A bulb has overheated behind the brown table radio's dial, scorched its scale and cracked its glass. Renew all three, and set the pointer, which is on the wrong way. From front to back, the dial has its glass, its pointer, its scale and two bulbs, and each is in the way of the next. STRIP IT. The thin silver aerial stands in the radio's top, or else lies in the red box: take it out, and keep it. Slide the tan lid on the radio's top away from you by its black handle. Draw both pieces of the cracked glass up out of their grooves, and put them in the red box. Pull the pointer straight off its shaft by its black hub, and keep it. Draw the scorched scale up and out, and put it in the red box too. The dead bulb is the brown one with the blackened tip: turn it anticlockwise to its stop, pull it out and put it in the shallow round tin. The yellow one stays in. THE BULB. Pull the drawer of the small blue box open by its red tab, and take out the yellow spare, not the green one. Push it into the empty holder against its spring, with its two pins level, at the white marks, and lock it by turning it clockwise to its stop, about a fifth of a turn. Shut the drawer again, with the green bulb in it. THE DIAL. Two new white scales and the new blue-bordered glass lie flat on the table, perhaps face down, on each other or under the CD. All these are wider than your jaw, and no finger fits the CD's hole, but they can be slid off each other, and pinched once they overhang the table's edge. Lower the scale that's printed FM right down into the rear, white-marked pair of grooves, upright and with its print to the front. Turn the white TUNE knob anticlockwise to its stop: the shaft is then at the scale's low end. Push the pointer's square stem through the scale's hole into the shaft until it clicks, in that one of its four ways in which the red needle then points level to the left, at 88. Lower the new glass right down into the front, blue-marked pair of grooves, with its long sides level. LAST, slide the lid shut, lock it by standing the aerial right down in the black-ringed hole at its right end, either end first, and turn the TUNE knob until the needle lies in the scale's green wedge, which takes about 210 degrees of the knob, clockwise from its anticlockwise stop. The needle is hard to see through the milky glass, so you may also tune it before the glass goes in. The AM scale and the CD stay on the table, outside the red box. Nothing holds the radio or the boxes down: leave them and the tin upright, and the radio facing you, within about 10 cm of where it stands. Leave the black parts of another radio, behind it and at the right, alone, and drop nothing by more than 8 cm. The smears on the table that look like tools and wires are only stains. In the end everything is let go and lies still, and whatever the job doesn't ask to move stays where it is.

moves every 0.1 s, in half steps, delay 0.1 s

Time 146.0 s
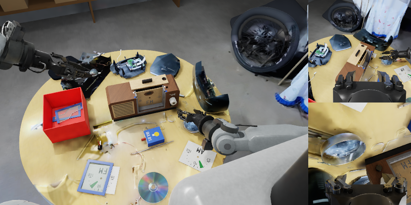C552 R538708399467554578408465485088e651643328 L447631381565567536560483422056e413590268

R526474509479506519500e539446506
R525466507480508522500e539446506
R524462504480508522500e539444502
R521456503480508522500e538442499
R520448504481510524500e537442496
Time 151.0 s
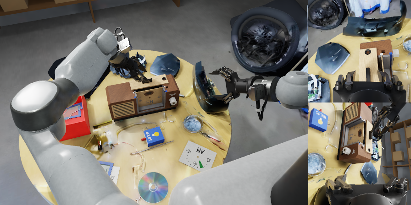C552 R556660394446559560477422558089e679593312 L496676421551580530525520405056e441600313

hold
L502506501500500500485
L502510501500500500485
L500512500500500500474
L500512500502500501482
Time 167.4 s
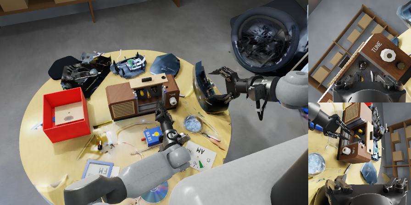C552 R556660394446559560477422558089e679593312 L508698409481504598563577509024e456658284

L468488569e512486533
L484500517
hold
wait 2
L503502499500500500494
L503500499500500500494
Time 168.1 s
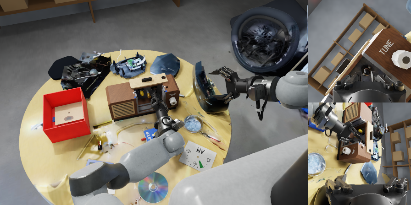C552 R556660394446559560477422558089e679593312 L503696418479503598562577511023e459656291

L500500500500500500488
L498500499500500500489
L498500499500500500491
L500500500500500500492
L500500500499500502495
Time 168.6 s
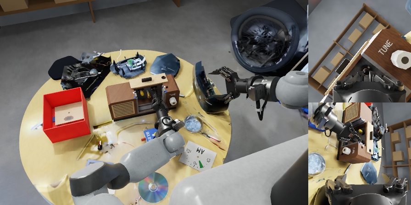C552 R556660394446559560477422558089e679593312 L503696418479503598562577511015e459657290

L498500499500500500495
L498498499507498470504
L500498500511498439500
L498500499514498428500
L498500499514498428500
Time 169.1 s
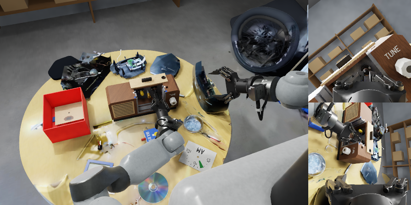C552 R556660394446559560477422558089e679593312 L503696418479503598585550516015e460659287

L498500499514498429500
L498500499514498429500
L498502499514498428500
L498502499514496428500
L498500499515496430500
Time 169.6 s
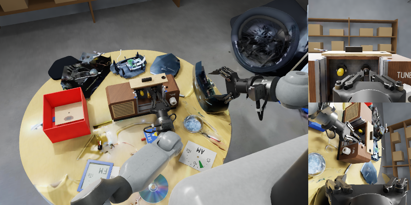C552 R556660394446559560477422558089e679593312 L503696418480503598597484520015e463665279

L498500499515498430500
L500502491507498459500
L502500486500498489500
L505500485
L502500490
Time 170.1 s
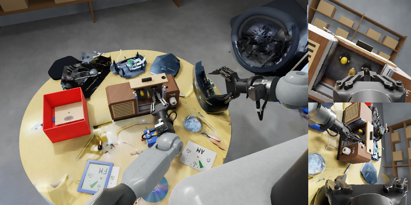C552 R556660394446559560477422558089e679593312 L504696416479503598587454520014e466668274

L502500490
L502500490e507508484
L503500488e508510482
L502500490
L501498492
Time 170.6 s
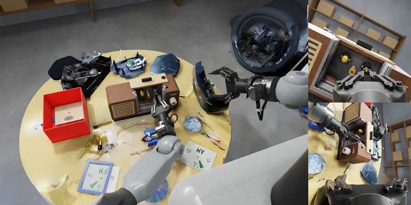C552 R556660394446559560477422558089e679593312 L505696414480504598587454520014e466669271

L498498495
L497500497
L496500498
L496500500
L496498500
L496498500
L496498500
L496500500
L496500500
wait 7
L508500471503506503500e486502476
L532500403506518511500e458502422
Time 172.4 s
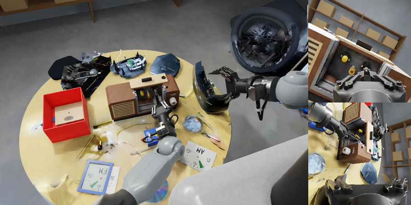C552 R556660394446559560477422558089e679593312 L504695412481502598588455518014e464669267

L558502344506530516500e439496381
L562500359502528510500e449490397
L534492432501512503500e477494453
L513488486
L504496500
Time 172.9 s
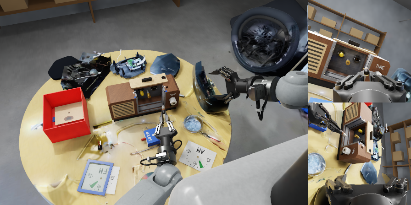C552 R556660394446559560477422558089e679593312 L513695388495498600593463504014e456668251

L504498500
L504498500
L504500500
L504500500
L504500500
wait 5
L505498504500504500500e497498501
L519492513502510505500e497498507
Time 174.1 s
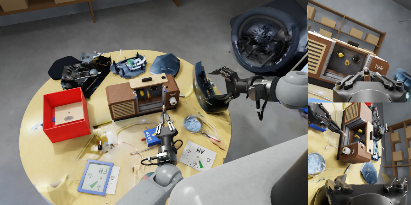C552 R556660394446559560477422558089e679593312 L514695388497498600593463502014e456668252

L534484522503518512500e495496515
L550480531505526519500e492494523
L563480534505534524500e492492529
L572484534503540528500e489490535
L576494527502544531500e488486538
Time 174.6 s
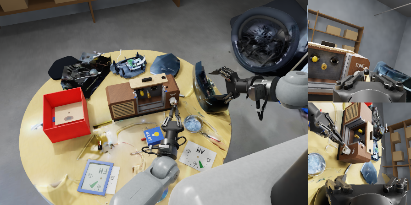C552 R556660394446559560477422558089e679593312 L530692394525498597595480475015e454667258

L576504520499548532500e489484541
L569518513494548533500e488484543
L555526504490546533500e487482545
L542534494486544531500e488480543
L527536488484542530500e488478543
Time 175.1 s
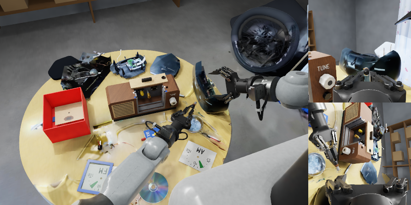C552 R556660394446559560477422558089e679593312 L548698395563518576577503436015e451662268

L513538481482538527500e487478540
L498532479479532523500e488478536
L488528477480528522500e490480533
L485520480481522518500e492482527
L483514484484516512500e494484524
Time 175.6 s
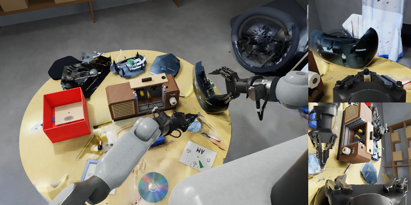C552 R556660394446559560477422558089e679593312 L549708387575545549554502416015e449658276

L486506487488512508500e495488517
L490502493493508506500e498492510
L496500500e500498504
hold
hold
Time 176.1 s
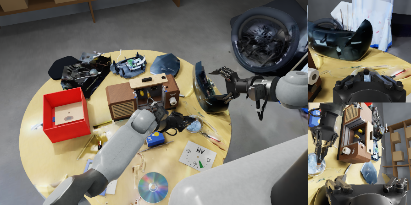C552 R556660394446559560477422558089e679593312 L548709385576550541548500412015e448656279

hold
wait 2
L498508499500500500490
L498518499
L499526497
L502530495
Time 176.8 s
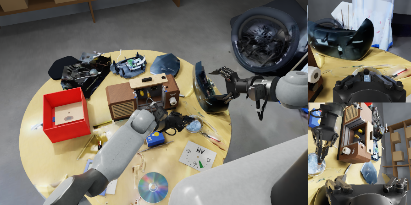C552 R556660394446559560477422558089e679593312 L547711386576550542548500412014e449656279

L501532494
L500530496
L500520496500500500514
L502510495500500500511
L502504495498500499508
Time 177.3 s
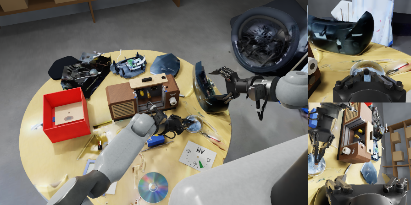C552 R556660394446559560477422558089e679593312 L547716386576550542548500412023e450657279

L502504496
L502504496
L502502496
L502502496
L502492496
L502482496
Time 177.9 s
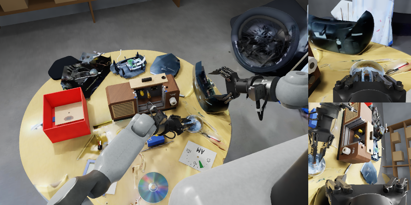C552 R556660394446559560477422558089e679593312 L547716386576550541548500412024e450657279

L501474498
L500472500
L500472500
L500472500
L497482501
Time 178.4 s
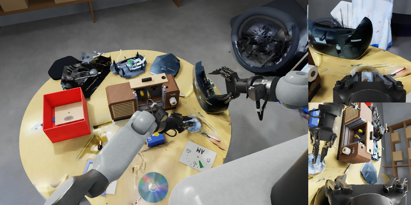C552 R556660394446559560477422558089e679593312 L548710385576550541548499412024e448656279

L498492499
hold
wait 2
L477504492499504506500e482486501
L422510474497514521500e446450504
L345512454492522538500e405406502
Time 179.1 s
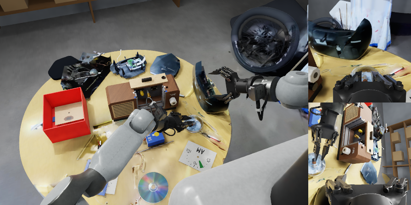C552 R556660394446559560477422558089e679593312 L542710382575555537544501410024e442649278

L286504441485520548500e387374489
L266490430482516547500e392364472
L298480428481510538500e418382464
L366484448487504525500e450424469
L450492476496502509500e480468485
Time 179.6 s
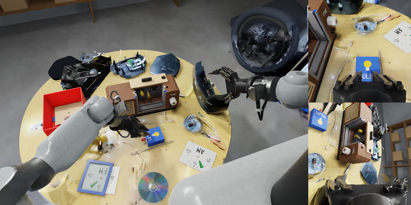C552 R556660394446559560477422558089e679593312 L492708367554582519533500405024e422626274

L493500490
L503502497
hold
hold
R497510503497500503500e498506505
R485538509486500502500e490524524
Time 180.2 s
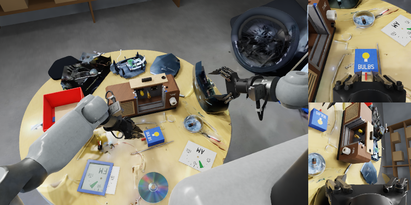C552 R555660394445559559478422558089e678596315 L491708365554582518532500405024e420623273

R472576514472500503500e476552550
R447604512461498505500e458578571
R423622501451496507500e440598583
R394630482443492510500e419610589
R375626462441490511500e404614584
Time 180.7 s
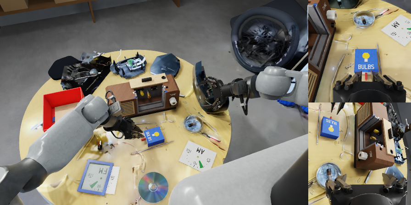C552 R543687394442575532478448582089e667612328 L491708365554582518532500405024e420623273

R360616441438488512500e388614575
R354596419440486513500e381608561
R360572412444486513500e383594547
R374548414451486511500e393578534
R400530430463488510500e412558520
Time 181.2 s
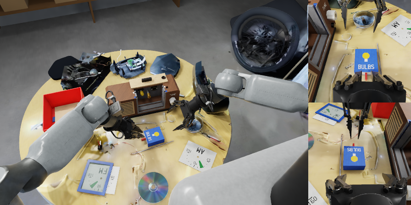C552 R512709375435575486471492595089e645634342 L491708365554582518532500405024e420623273

R434514456480492506500e443536510
R469506480492498503500e474516504
R489500495
hold
hold
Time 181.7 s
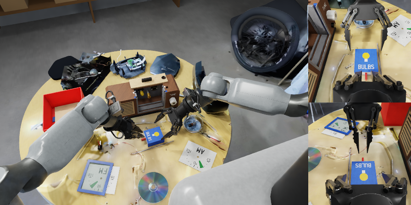C552 R504711370433571478468499595089e635640344 L491708365554582518532500405024e420623273

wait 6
R500516500e496504500
R498544499e489514495
R502554496e487518494
R501536492e491512496
R500510496
R500500500
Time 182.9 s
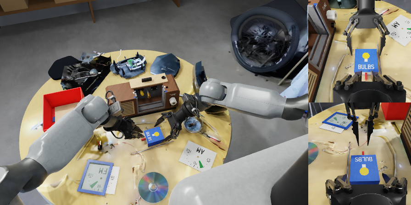C552 R504718370433571478468500595089e634642343 L491708365554582518532500405024e420623273

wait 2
R500500500500500500494
R500500500500500500494
R500500500500500500488
R500500500500500500488
R500500500500500500488
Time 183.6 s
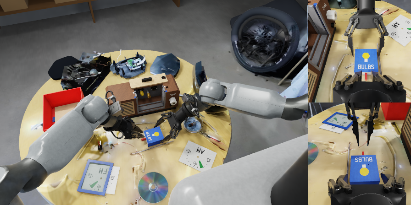C552 R504718369433571478468500595077e634642343 L491708365554582518532500405024e420623273

R500500500500500500488
R500500500500500500488
R500500500500500500488
R500500500500500500488
R500500500500500500494
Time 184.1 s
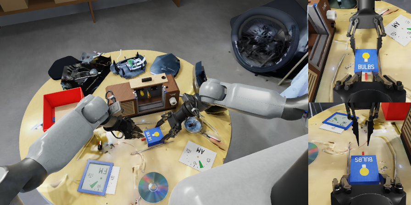C552 R504718369433571478468500595068e634642343 L491708365554582518532500405024e420623273

R500500500500500500494
R500500500500500500494
R500500500500500500504
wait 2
L500510500
L498520499
L499528497
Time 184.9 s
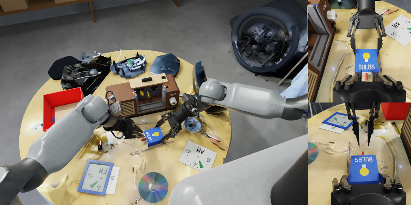C552 R504718369433571478468500595068e634642343 L491709366554582519532500405024e420623273

L499530497
L499528497
L499528497
L499530497
L499530497
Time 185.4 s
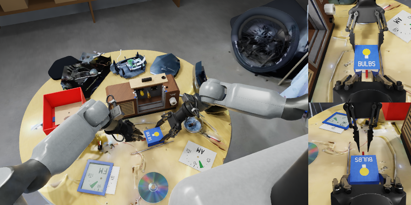C552 R504718369433571478468500595068e634642343 L491715366554582518532500405024e421625274

L499526497
L499520497
L499512497499500502494
L499508497499500502494
L501504498498500499488
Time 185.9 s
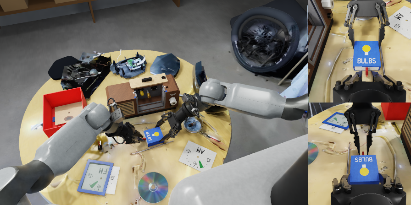C552 R504718369433571478468500595068e634642343 L491719366554582518532500405019e422627274

L501504498498500499489
L498504499500500500491
L501502498500500500494
L501502498500500500495
L500502500500500500495
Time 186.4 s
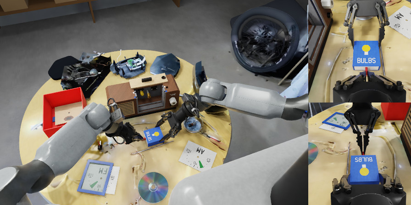C552 R504718370433571478468500595068e634642343 L491719366554582518532500405006e422626274

L498502499500500500495
L498502499
L484502493500500500504
L468502488
L456504485
L456504485
L454502484
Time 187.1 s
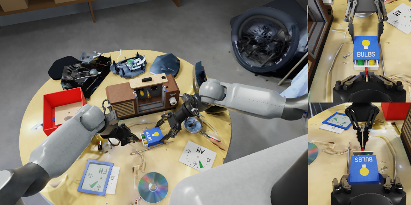C552 R504718369433571478468500595068e634642343 L485719363555582518531500405006e421625271

L454502484
L465504489
L477504492
L486502496499498502516
L490502498499498502516
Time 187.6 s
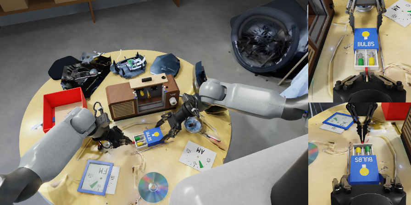C552 R504718369433571478468500595068e634642343 L478719361555582518532500405008e419624268

L496502498499500502512
hold
hold
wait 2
L498472499
L500442500
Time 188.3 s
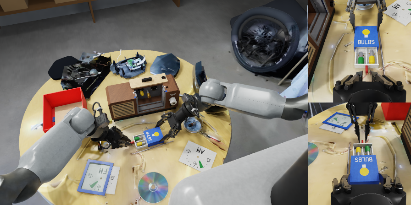C552 R504718369433571478468500595068e634642343 L478718360554583517531499405020e419623268

L498452504
L500482504
hold
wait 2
L511502496
L521502496
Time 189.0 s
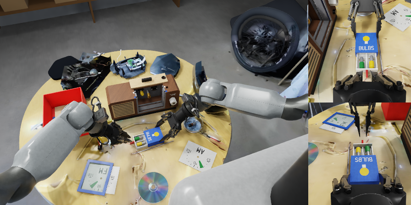C552 R504718369433571478468500595068e634642343 L478712361553582518532500405020e418621267

L528500495497500501500
L532500497
L531500498499502502500
L529500498500502504500
L525508498
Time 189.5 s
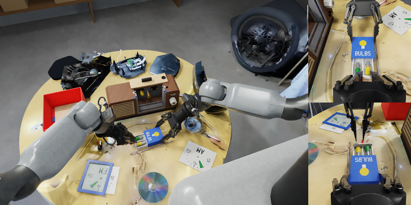C552 R504718369433571478468500595068e634642343 L485712360552584517532499405020e418622269

L520514500
L509522500
L503526499
L498524499
L498520499
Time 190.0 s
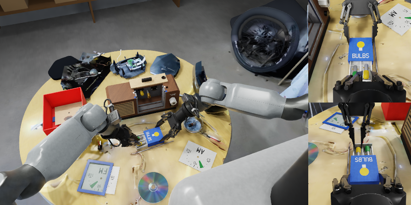C552 R504718369433571478468500595068e634642343 L487716360552584517531500405020e420624270

L500520500
L502520501
L500514500500500500494
L498506499500500500494
L500504500500500500490
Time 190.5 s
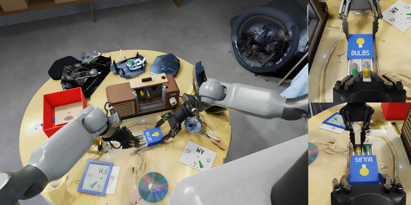C552 R504718369433571478468500595068e634642343 L487719360552584517531500405016e420625270

L500502500500500500491
L500502500500500500492
L500502500500500500493
L500502500500500500495
L500502500500500500504
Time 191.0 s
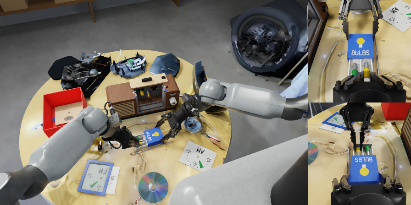C552 R504718369433571478468500595068e634642343 L487719360552584517531500405014e420625270

L500482500
L500462500
L499448502
L499442506
L501464503
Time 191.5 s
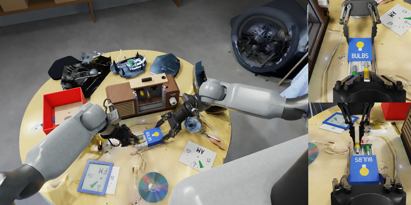C552 R504718369433571478468500595068e634642343 L487712360552584516531499405014e419623270

L501484503
L500496500
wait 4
L504496506500498500500e500500500
L515490515504494495500e501500503
L533480530508490491500e501500503
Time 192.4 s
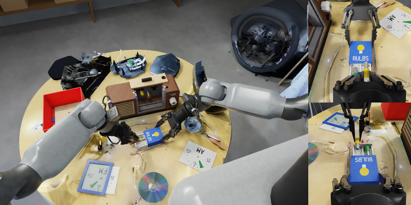C552 R504718369433571478468500595068e634642343 L488709361552583519534500406014e418621269

L547474538510488487500e503502508
L555468548512482483500e504502511
L559460554511478479500e504504511
L557456558511474479500e506504511
L556454562510470478500e505504513
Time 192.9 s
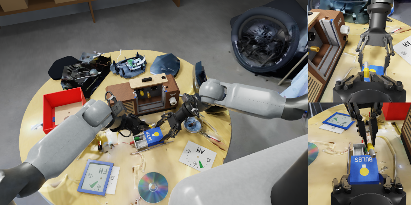C552 R504718369433571478468500595068e634642343 L501700375559571538552503414014e419622271

L551454557506466476500e507504514
L539458554503464477500e505504513
L531468549500462480500e507504514
L524478539495462482500e507504514
L517488527490462487500e507504514
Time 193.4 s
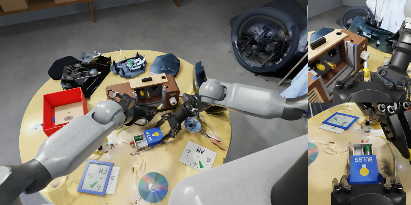C552 R504718369433571478468500595068e634642343 L509690389555559560578490438014e421623274

L507498518487464490500e507504514
L507506505484468491500e507504514
L500514496483470495500e506504511
L499520487482472496500e506504511
L502522481482478496500e506502511
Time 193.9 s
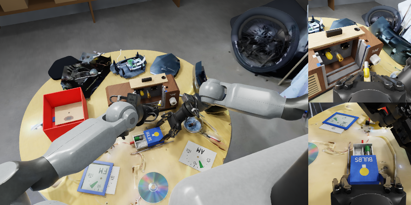C552 R504718369433571478468500595068e634642343 L508693391538565565592478468014e422624277

L502522477483482499500e505502509
L498518479487486501500e505502509
L504514482488492501500e503502508
L502508490493494501500e504502506
L505500498e503502503
